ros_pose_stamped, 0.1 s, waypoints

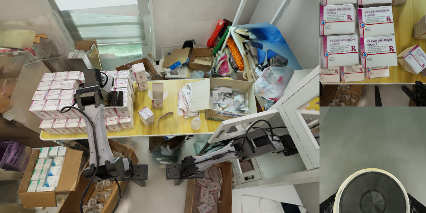R 120 -774 17, 15 -76 -63, -98 -19 0, 57. L 278 197 322, 50 1 -87, -1 -100 -2, 94. Camera -135 -36 960, 50 1 -87, -2 -100 -2
right_pose: {position: {x: 0.1199, y: -0.7740, z: 0.0170}, orientation: {x: 0.699, y: -0.574, z: 0.329, w: 0.272}}
right_gripper: {position: 0.0573}
left_pose: {position: {x: 0.2779, y: 0.1974, z: 0.3216}, orientation: {x: -0.966, y: 0.008, z: -0.256, w: 0.008}}
left_gripper: {position: 0.0940}

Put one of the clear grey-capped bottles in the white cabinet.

right_pose: {position: {x: 0.1204, y: -0.7698, z: 0.0102}, orientation: {x: 0.704, y: -0.580, z: 0.318, w: 0.259}}
right_gripper: {position: 0.0765}
left_pose: {position: {x: 0.2778, y: 0.1974, z: 0.3217}, orientation: {x: -0.966, y: 0.008, z: -0.257, w: 0.008}}
